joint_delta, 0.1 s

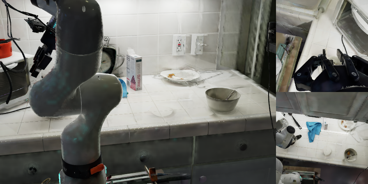R joints 5 -28 -5 -147 34 111 66, 369 134 201, -7 56 -83, 98 19 4, 40. Camera -853 45 572, 90 -23 -36, -25 -97 -1

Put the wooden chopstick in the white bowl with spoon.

R498517499519480478517501
